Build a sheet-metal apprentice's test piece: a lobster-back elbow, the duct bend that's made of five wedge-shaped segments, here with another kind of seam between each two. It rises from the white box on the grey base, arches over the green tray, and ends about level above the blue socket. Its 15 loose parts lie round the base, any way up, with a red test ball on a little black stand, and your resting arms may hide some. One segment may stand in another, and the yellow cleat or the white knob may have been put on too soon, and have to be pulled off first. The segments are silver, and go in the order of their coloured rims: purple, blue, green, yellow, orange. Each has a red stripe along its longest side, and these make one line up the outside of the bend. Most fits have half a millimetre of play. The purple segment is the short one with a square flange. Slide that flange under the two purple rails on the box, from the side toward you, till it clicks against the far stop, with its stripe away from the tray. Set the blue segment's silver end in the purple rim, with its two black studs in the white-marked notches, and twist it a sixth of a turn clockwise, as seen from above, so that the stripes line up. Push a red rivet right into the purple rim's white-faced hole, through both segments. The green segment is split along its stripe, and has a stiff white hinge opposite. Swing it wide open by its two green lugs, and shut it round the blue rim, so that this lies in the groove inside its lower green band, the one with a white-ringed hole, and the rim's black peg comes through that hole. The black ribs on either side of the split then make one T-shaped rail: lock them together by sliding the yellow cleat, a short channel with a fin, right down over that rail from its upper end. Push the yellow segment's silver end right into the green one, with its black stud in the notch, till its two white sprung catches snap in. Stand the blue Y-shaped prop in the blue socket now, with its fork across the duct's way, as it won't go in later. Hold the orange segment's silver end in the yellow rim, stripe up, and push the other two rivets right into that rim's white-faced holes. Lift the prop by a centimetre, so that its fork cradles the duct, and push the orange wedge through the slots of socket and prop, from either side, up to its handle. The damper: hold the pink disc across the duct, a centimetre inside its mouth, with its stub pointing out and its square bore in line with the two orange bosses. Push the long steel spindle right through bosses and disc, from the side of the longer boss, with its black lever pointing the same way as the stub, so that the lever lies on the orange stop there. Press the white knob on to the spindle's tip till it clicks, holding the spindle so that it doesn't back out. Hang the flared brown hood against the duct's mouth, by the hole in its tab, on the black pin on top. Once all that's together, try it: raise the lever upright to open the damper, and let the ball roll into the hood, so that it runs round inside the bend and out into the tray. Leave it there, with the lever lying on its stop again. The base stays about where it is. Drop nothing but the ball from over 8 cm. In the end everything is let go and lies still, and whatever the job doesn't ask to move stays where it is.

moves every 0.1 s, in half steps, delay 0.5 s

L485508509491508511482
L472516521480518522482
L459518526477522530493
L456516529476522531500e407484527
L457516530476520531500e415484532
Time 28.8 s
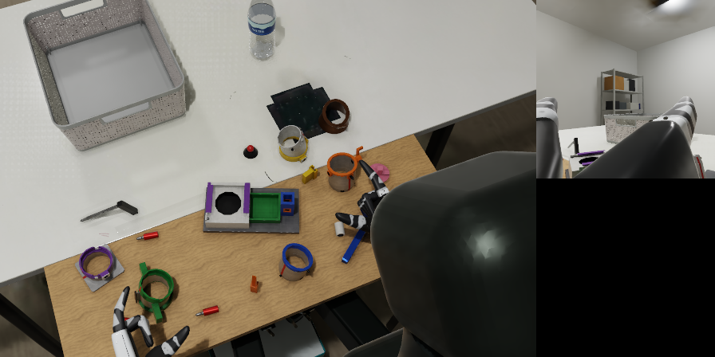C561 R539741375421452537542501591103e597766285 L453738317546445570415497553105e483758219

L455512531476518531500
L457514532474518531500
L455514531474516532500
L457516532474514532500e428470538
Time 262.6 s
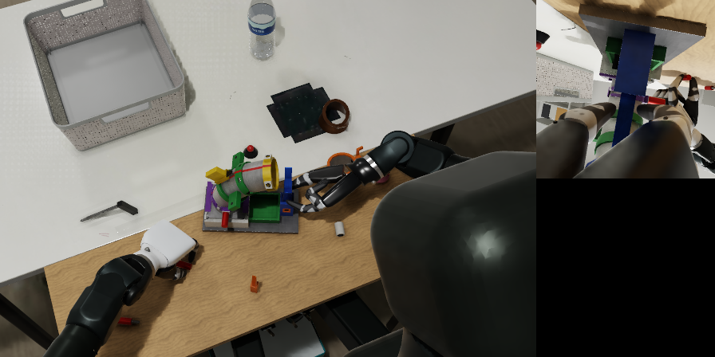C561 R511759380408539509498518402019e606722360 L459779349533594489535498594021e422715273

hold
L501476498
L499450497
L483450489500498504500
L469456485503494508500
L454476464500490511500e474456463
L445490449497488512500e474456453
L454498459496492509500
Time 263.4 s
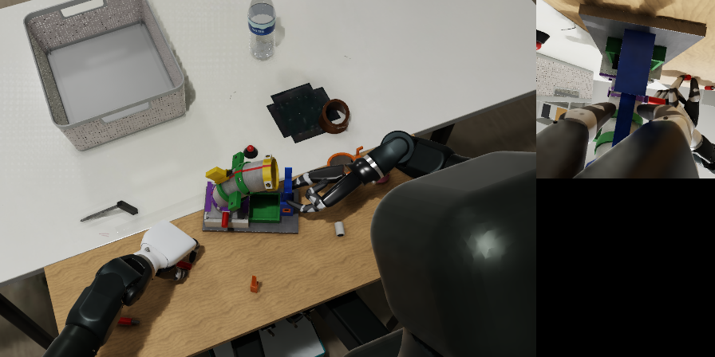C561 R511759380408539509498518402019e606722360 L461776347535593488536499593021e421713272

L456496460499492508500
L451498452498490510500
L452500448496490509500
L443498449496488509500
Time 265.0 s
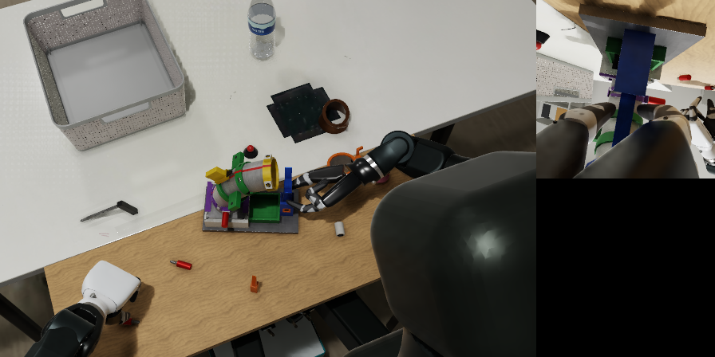C561 R511759380408539509498518402020e606722360 L434770324521597491516505599021e413697249

L492506493
L495502496
hold
hold
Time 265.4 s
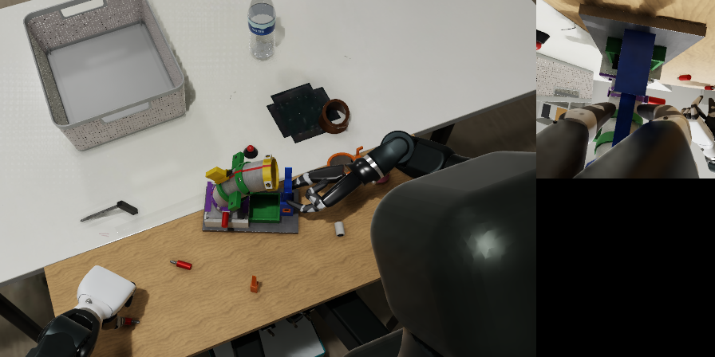C561 R511759380408539509498518402020e606722360 L432771322519598491515506599021e413696248

hold
hold
hold
hold
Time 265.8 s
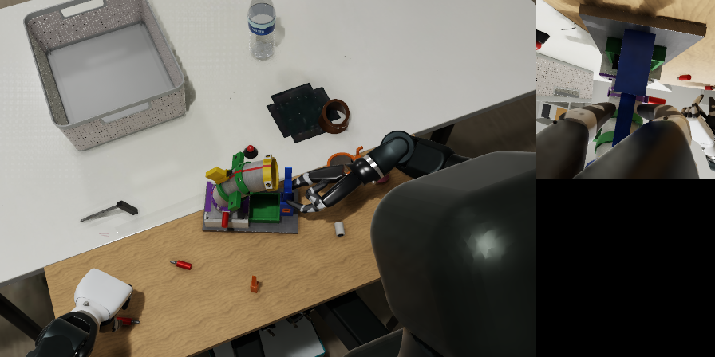C561 R511759380408539509498518402020e606722360 L431771322519598491514506599021e413696247

L498508499499498502500
L498512499
L501512498
L498512499
L497514501
L498512499
L500514500
L500514500500498500500
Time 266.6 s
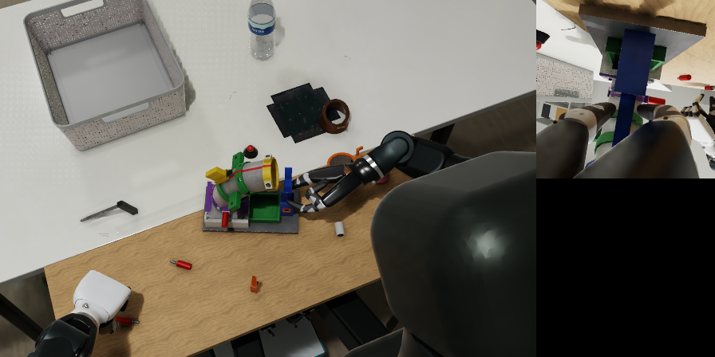C561 R511759380408539509498518402020e606722360 L430773321517598490514507599021e413697247

L500512500
L500512500
L497514501
L498512499
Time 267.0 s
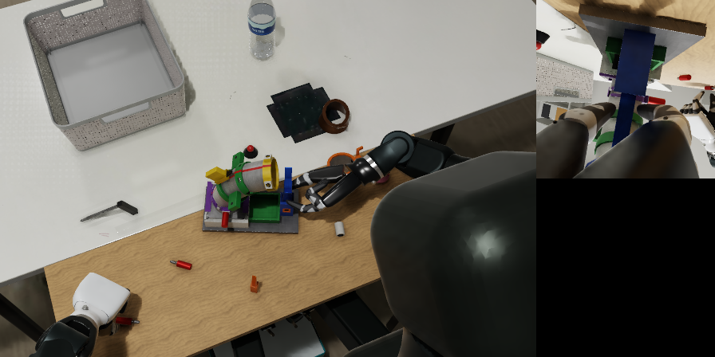C561 R511759380408539509498518402020e606722360 L429774321517598491513507599021e413697247

L500512500
L502512501
L502514501
L504516502
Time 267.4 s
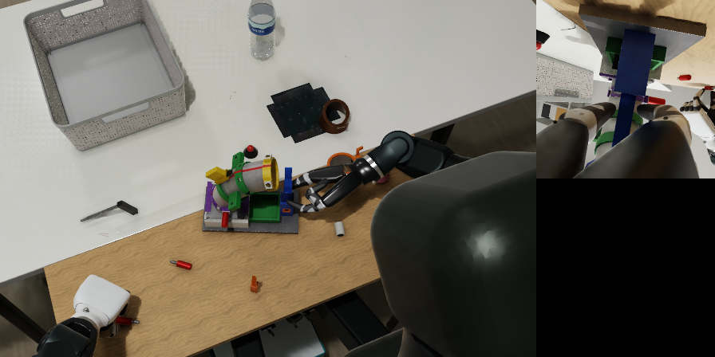C561 R511759380408539509498518402020e606722360 L428777320517598491512507599021e413699247

L504516502
L500500500
hold
hold
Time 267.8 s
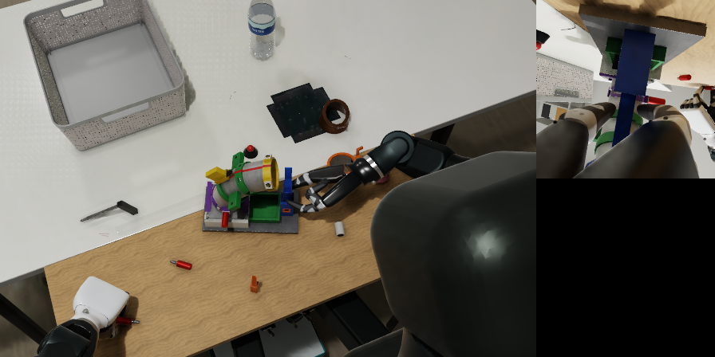C561 R511759380408539509498518402020e606722360 L428779320517598491512507599021e414700247

hold
L504498502
L507496503
L506498502
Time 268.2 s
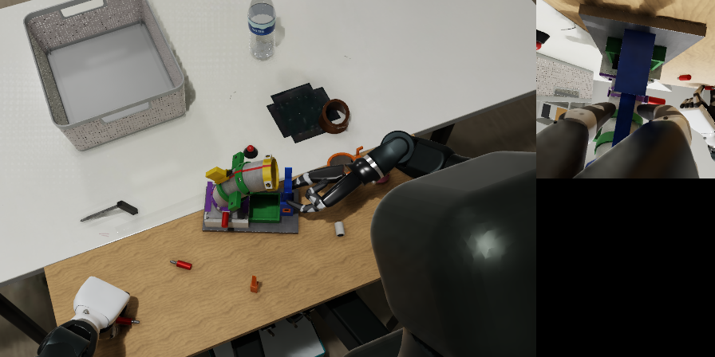C561 R511759380408539509498518402020e606722360 L428779321517598492513506599021e414700247

L506498502
L506500500
L504500500
L504500502
L504498502
L504500502
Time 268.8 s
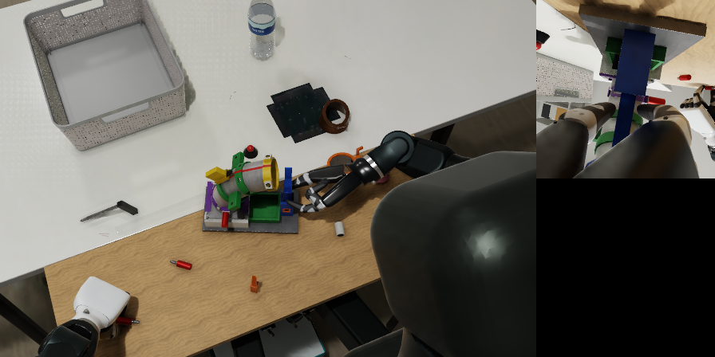C561 R511759380408539509498518402020e606722360 L428779320516598491512507599021e414700247

hold
L502500501501500498474
L502500501501502498474
L500500500502500501494
L499498502502500501494
L498498499500500500494
hold
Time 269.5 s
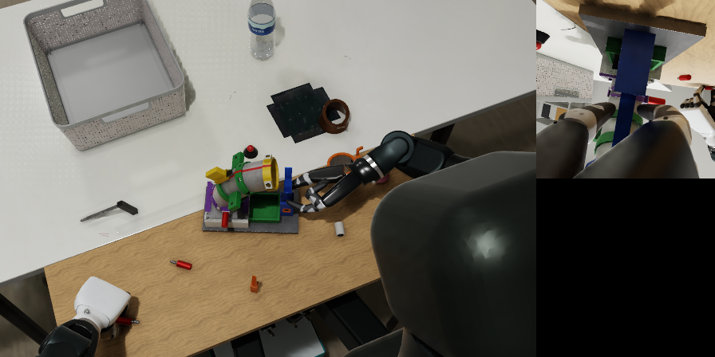C561 R511759380408539509498518402020e606722360 L429779320517598491512507599012e414700247

hold
hold
hold
L506470502
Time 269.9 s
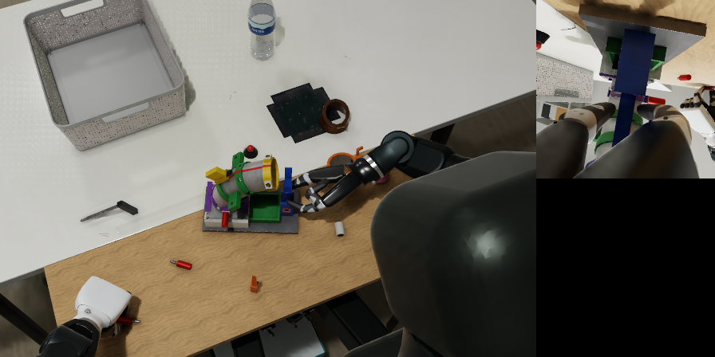C561 R511759380408539509498518402020e606722360 L429779321517598491512507599012e414700247

L508440506
L506428507
L518434520505504498494
L539446527506508492494
L549454529504508491494
L555458529504510491494
L560456533504510491494
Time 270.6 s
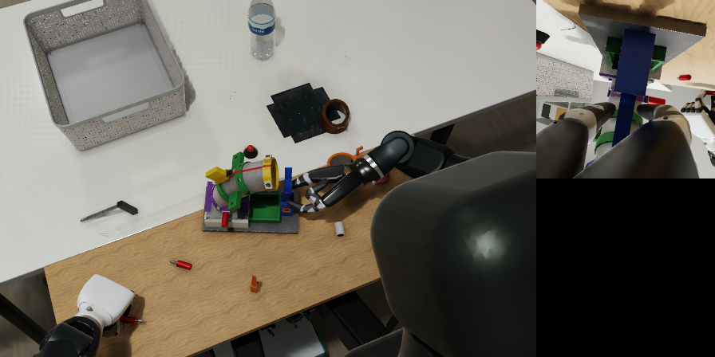C561 R511759380408539509498518402020e606722360 L431772320519598490514508599012e413697247

L558458532504510491494
L557458534504510491494
L557458534504508491494
L557458534506508492494
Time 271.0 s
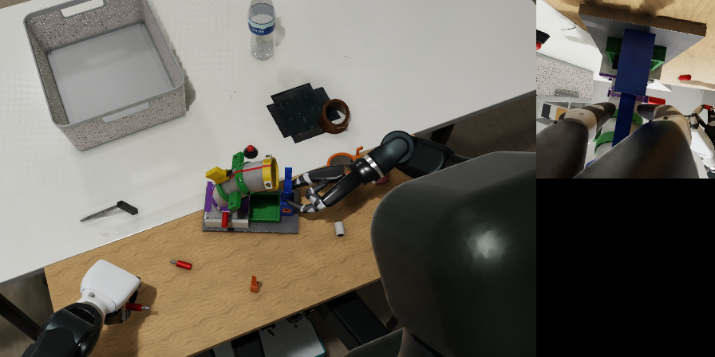C561 R511759380408539509498518402020e606722360 L439763325524597491518505598012e413694249

L560458533506510492494
L560458533504510491494
L558458532504510491494
L558456532505510489494e509516541
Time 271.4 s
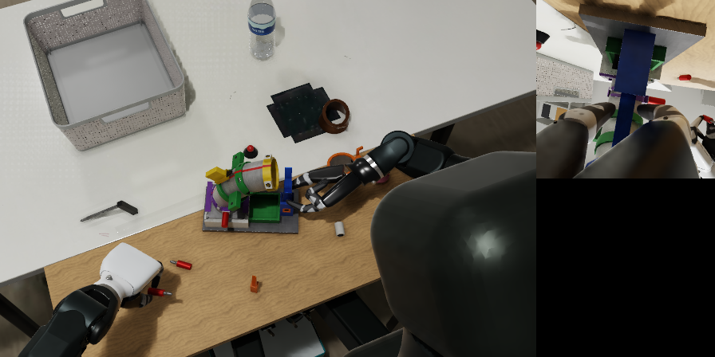C561 R511759380408539509498518402020e606722360 L449756329529595490524503597012e413694254

L561456531505510489494e510518543
L561460531505508489494
L561462530504510491494
L561458531504510491494
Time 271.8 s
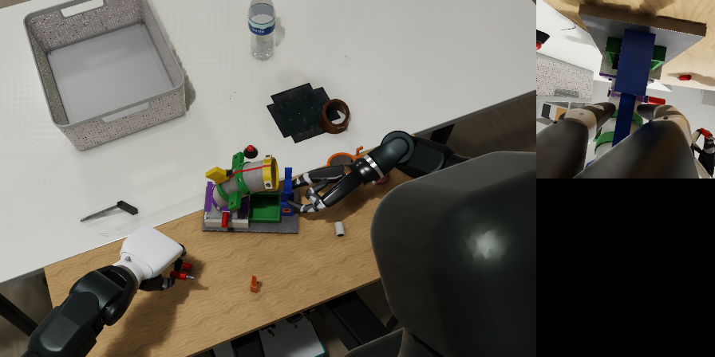C561 R511759380408539509498518402020e606722360 L460749335535593491529499596012e413695260

L559458531504508491494
L558458532504508491494
L561456531504510491494
L559458531504510491494
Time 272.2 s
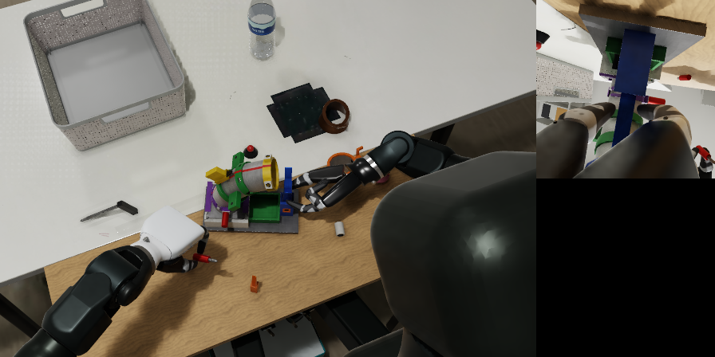C561 R511759380408539509498518402020e606722360 L472741341541590490535494594012e416697269

L559458531504508491494
L558458532502508490494
L559458531502510490494
L559458531504510491494
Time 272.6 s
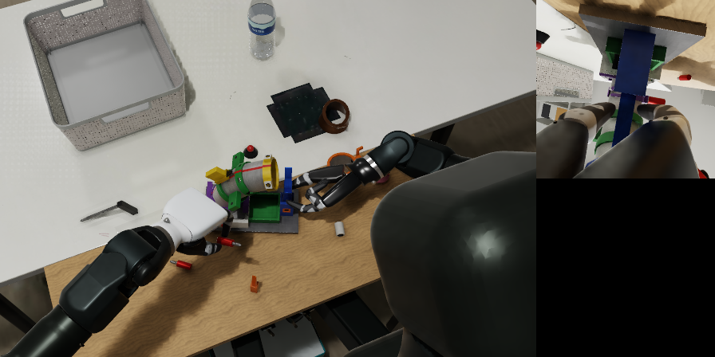C561 R511759380408539509498518402020e606722360 L483734346547588489540490591012e418698278

L561458530504510491494e534508553
L560460529504508491494e535508551
R524488499 L540474519503506493494
R549476496 L515490506
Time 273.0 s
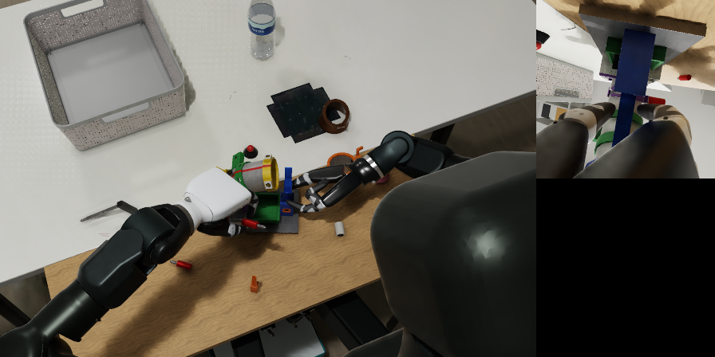C561 R511759380408539509498518402020e606722360 L494726352552584488544486589012e423698288

R551474497494508508500
R539478494488514514500
R524486488480520518500
R515486485476520522500e538552455
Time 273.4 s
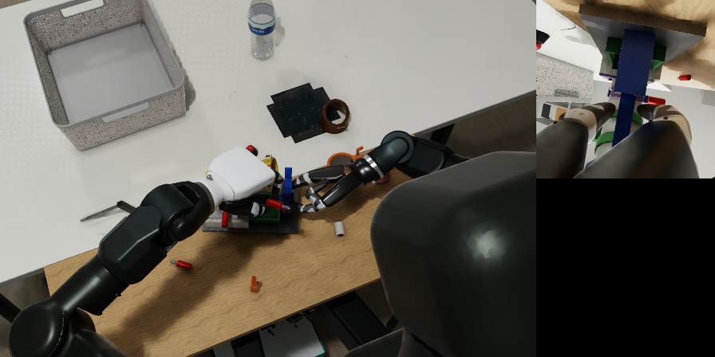C561 R511759379408538508498518402020e608722360 L504720356557581487548481585012e427698295

R509486482473520524500e530560448
R507494477469522522500
R502496468466520519500
R501488472466518519500
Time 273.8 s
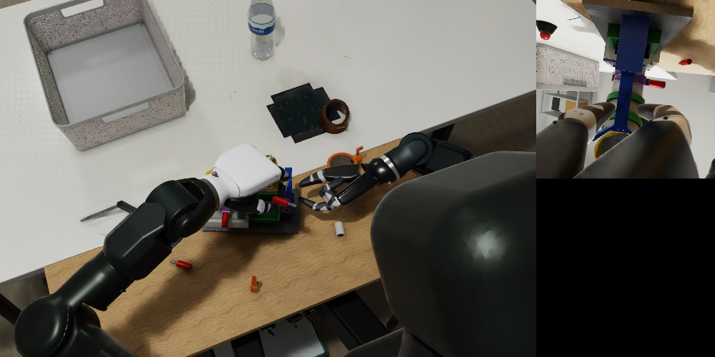C561 R518753379406532512492513401020e615722357 L505720357557581487548480585012e428699297

R501484477469518518500e512560440
R501484477467518517500e507566431
R500488470463516517500
R497492464461514516500
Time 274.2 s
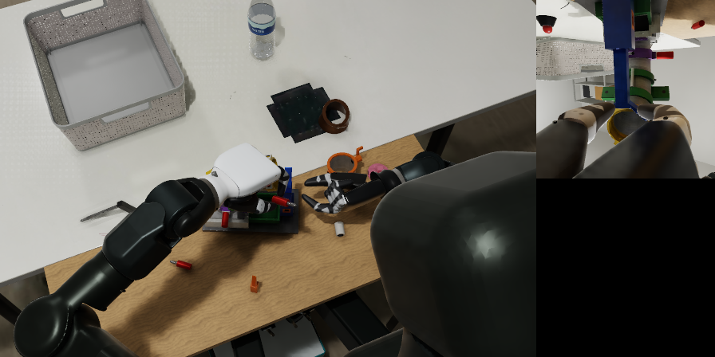C561 R519748376404518523475490404020e621732348 L505720357557581487548480585012e428699297

R499482471463514515500
R498478473462512513500
R498476473461510510500e502528458
R500474474462510508500e501526460
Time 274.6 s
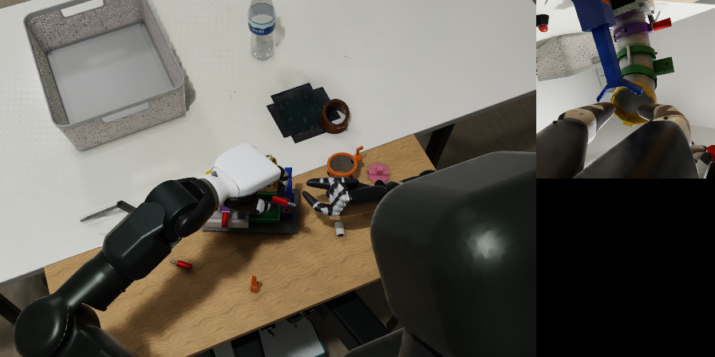C561 R519743373406512532466467412020e624740339 L505720357557581487548480585012e428699297

R499472471460508507500
R498474469460504507500
R498468473462502504500
R498468473461500501500
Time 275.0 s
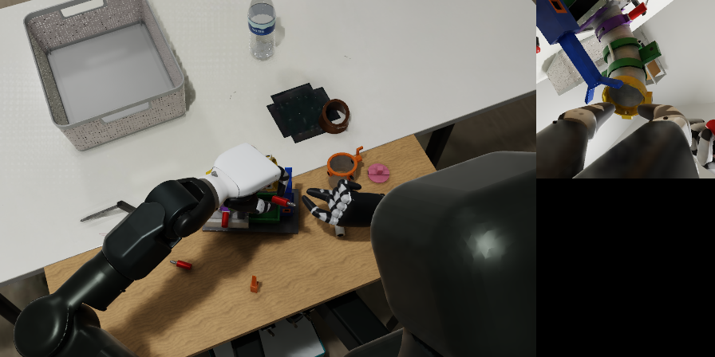C561 R519738369408513538462443427020e625745332 L505720357557581487548480585012e428699297

R497462471463496500500
R498462473464494498500
R498460473466490494500e510464543
R499456476468488493500e513452557
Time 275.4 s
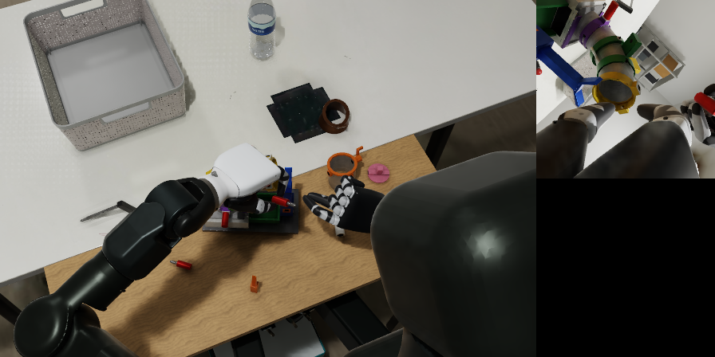C561 R519733365410520537461423449020e626747327 L505720357557581487548480585012e428699297

R500452478474484489500
R501454483479484489500
R499466491490488492500
R499472493492488493500
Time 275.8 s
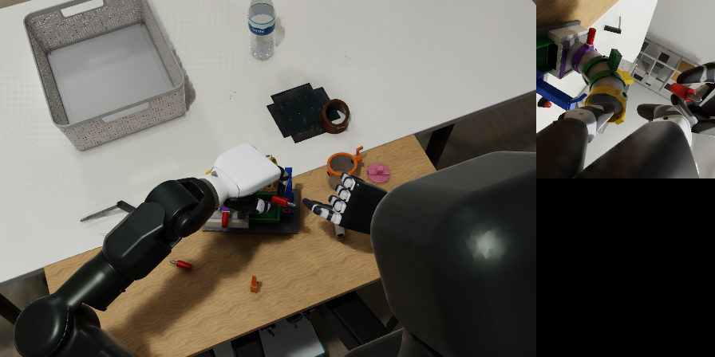C561 R518727359409531526462411474020e626745330 L505720357557581487548480585012e428699297

R497476490490486492500e505446545
R499474493492488493500e506444544
R500480500497492492500
R494486504500494496500
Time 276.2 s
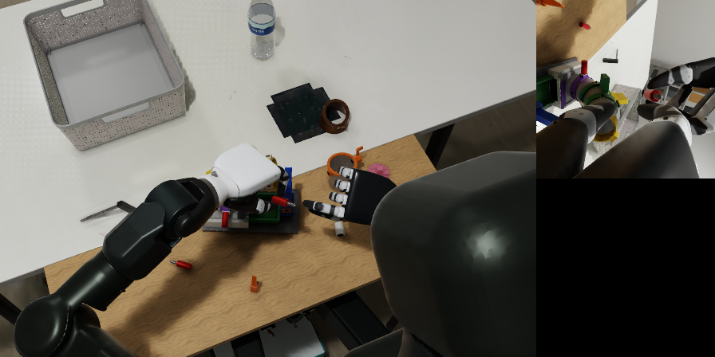C561 R518720355409540510459410486021e628737339 L505720357557581487548480585012e428699297

R488496502498494495500
R485498500498494495500
R483498499497494497500
R486498498e492478520
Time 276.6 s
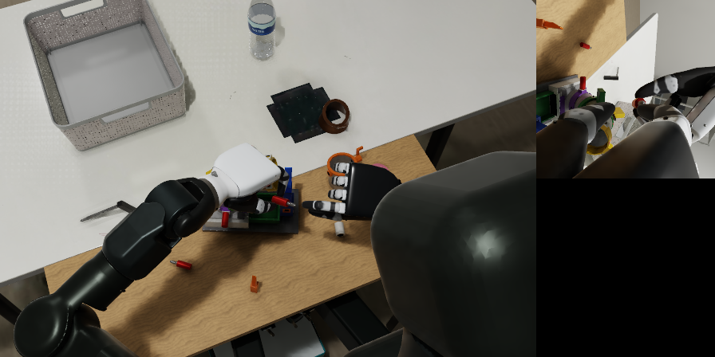C561 R518716352410544500456411489021e628730345 L505720357557581487548480585012e428699297

R492500499e498480514
R497496503
R500494506
R500496504
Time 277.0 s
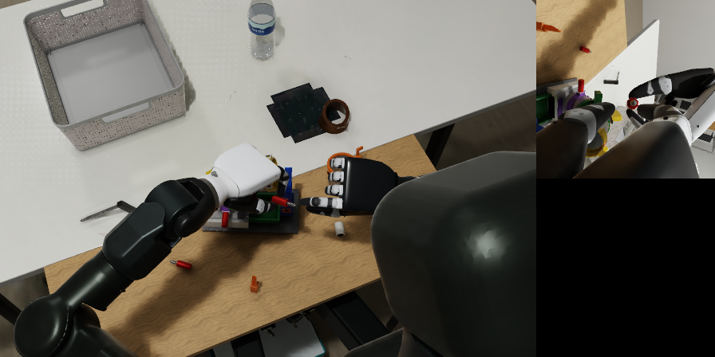C561 R516715353411546496454412489021e627727349 L505720357557581487548480585012e428699297

R500498504
hold
hold
hold
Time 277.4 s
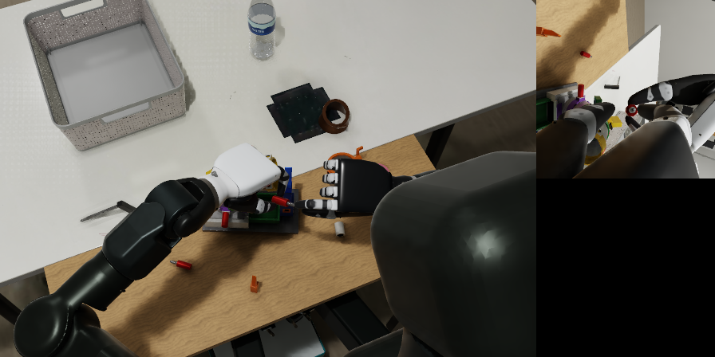C561 R515716352412547494454412489021e626725351 L505720357557581487548480585012e428699297

hold
hold
R488504502500500496500
R481508505
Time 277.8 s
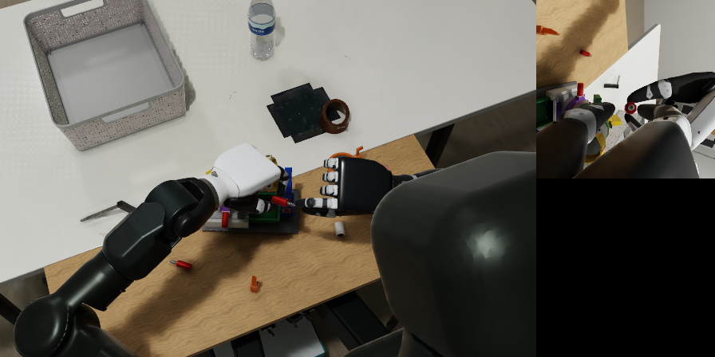C561 R515715352412547494454412489021e626725351 L505720357557581487548480585012e428699297

R476506505500500496500
R482504501
R485502500
R486504503499500497500e488488513
R483506504e485486515
R485502505502498496500
R485502505502498496500
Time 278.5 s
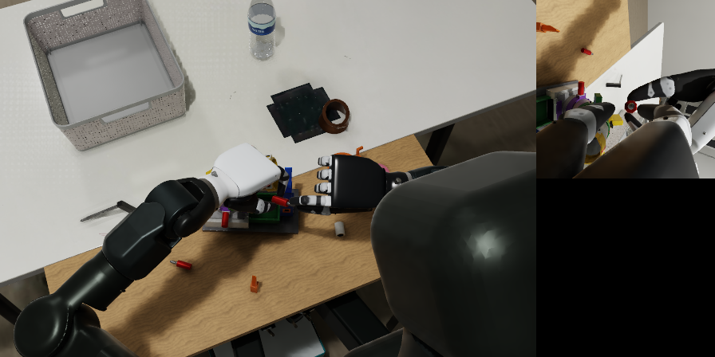C561 R512716354413549494452413489021e623724353 L505720357557581487548480585012e428699297

R489502500
R493500495
R498502495
R498502495
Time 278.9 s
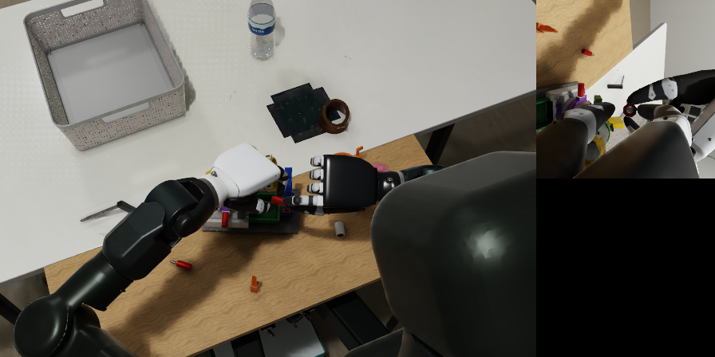C561 R510717355414551494450414490021e621723355 L504720357557581487548481586012e428699297

R498504495
R497504497
R499502497
hold
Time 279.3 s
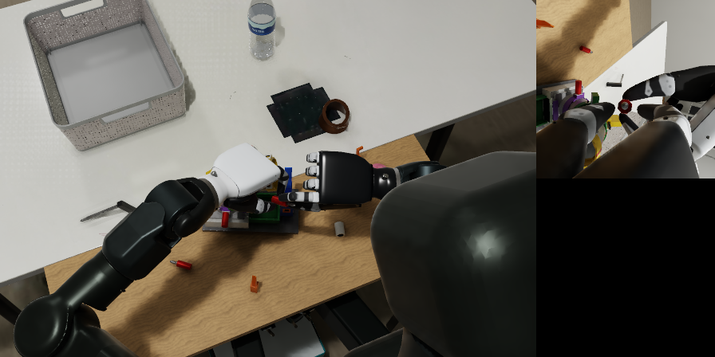C561 R508717355414551494450414490021e619722356 L504720357557581487548481586012e428699297

hold
R501502498500500500475
R501500498500500500475
R500500500500500500493
R499500502500502500493
R500500500500500500493
hold
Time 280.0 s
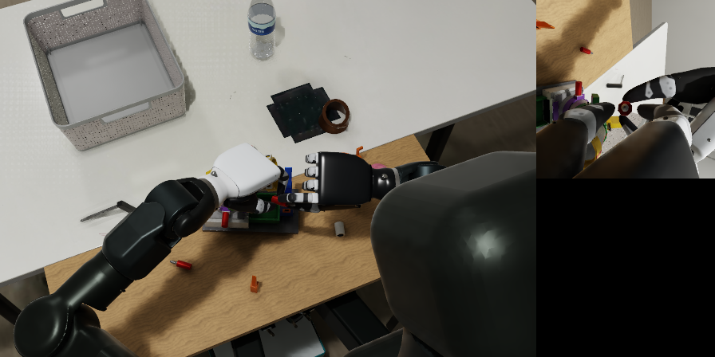C561 R508717355414551494449414490012e619722356 L504720357557581487548481586012e428699297

hold
hold
hold
L500500500500500500523
L500500500498500499523
L500500500500500500512
L500500500500500500505
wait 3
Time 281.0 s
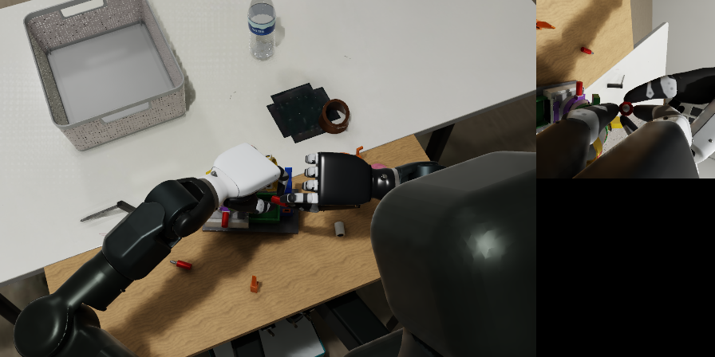C561 R508717355414551494449414490012e619722356 L504720357557581486548481586019e428699297

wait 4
R500502500488498508493
R501502498477496519493
R502508501471494523493
R504514502467494521493
R504514502467494521493
R502512501469494522493e503522482
R500510500481498514493e504504495 L490472498
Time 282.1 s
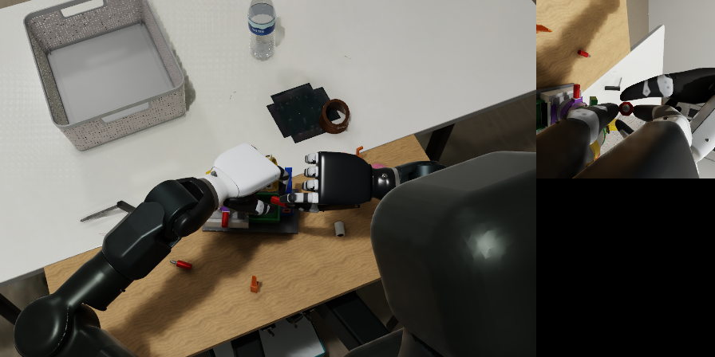C561 R508716355413548490453412492012e619723355 L504720357557581486548481586020e428699297

R499510502495500502493 L480444496
L477438499
R501498503 L481454494494498489500
L487468484482498475500
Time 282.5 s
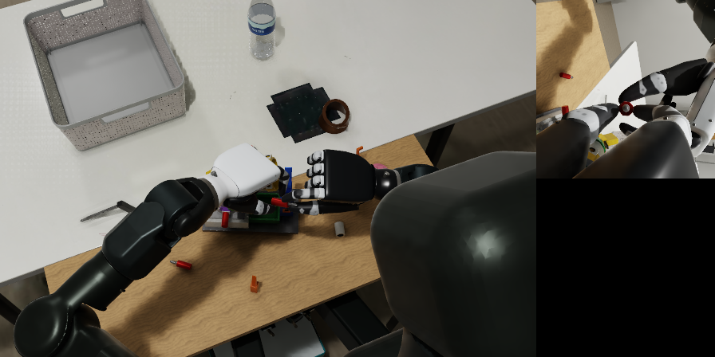C561 R508717354407530478468406509012e620729351 L504720357557581486548481586020e428698296

Re506480511 L490482483476496469500
Re507476514 L494492482476494469500
R502496505 L501498483476496469500
R500492504 L502498484476496469500
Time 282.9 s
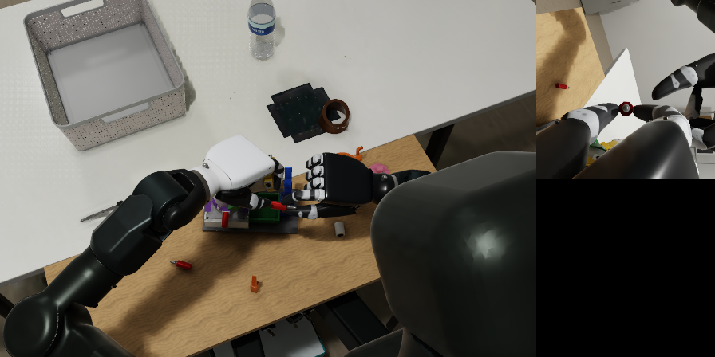C561 R508719354407526475470406514012e621729350 L502710355560579484548481586020e427694295

L505498489477496467500
L506500490477496467500
L505502493475496466500
Re504482510 L505502493475496466500
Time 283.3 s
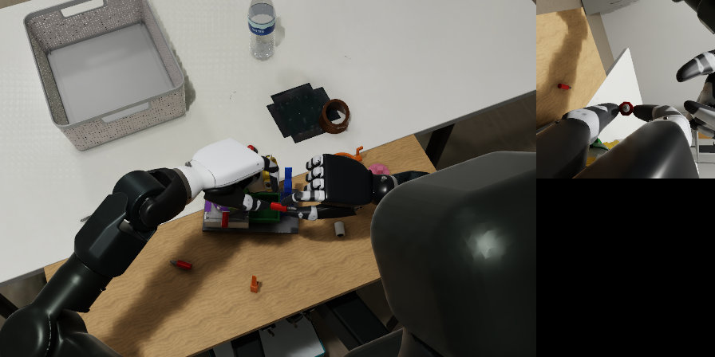C561 R508720354407526475470406514012e621728351 L502707351573563474544485589020e425696293

Re504482510 L504502495477496467500
L504502495477496467500
L505502498475496466500
L504504500475496466500e518556488
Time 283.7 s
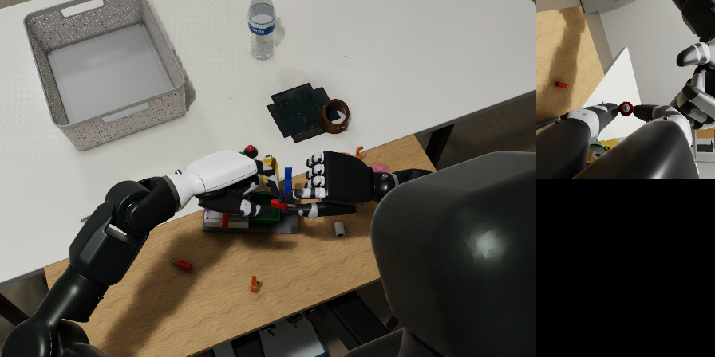C561 R508719355406526475471405514012e621726352 L503705348587538467539491592020e425703289

L502506501477496467500e521558487
L500506500478496465500
L499510502476496464500
Re503486508 L498512506476496464500
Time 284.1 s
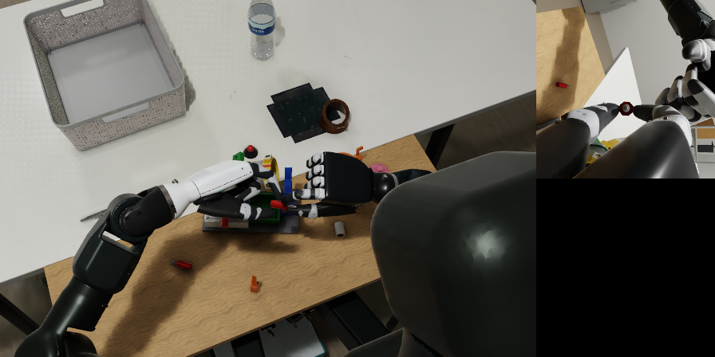C561 R508719354407526475470406514012e622725353 L504704347593511464536496593020e427711287

Re503484508 L497514507478496465500
L494514508478496465500
L493518508478496465500
L492520510478496463500
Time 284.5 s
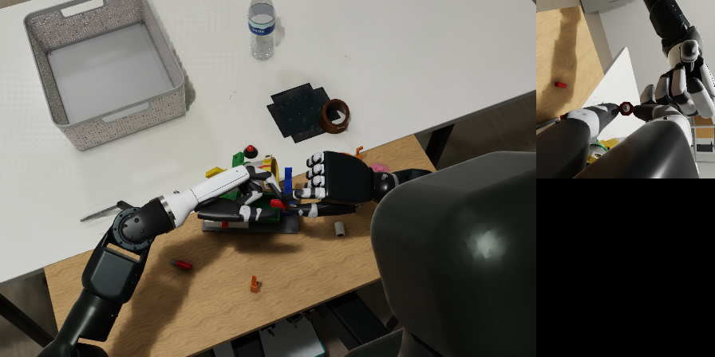C561 R508719355406525475471405514012e622724353 L504703347593488466534501594020e430719285

L491524511478496463500
L491526511480496464500
L489530511480494464500
L487532512481494462500
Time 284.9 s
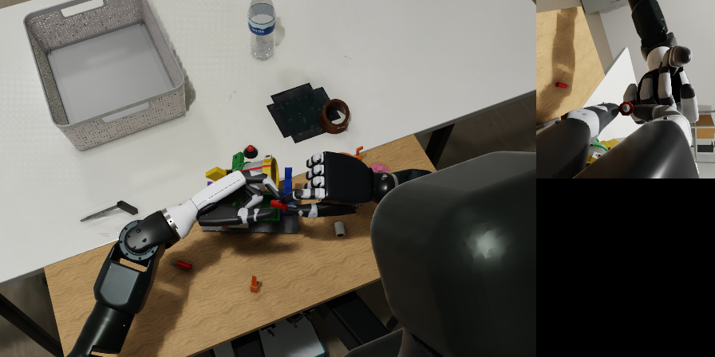C561 R508719354407526475470406514012e622723354 L503705348587459472534508594020e435729282

L487538512481496462500
L488542513481496462500
Re502490505 L490546513481494462500
Re502488505 L493546512483494467500
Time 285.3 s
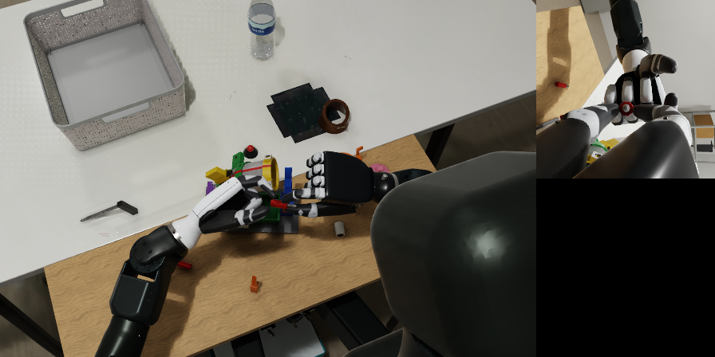C561 R508719355406526475471405514012e622723354 L501709351575436482534512593020e441737279

L497536507488496476500
L500528506491496479500
L500524506492496482500
L502526505493498484500
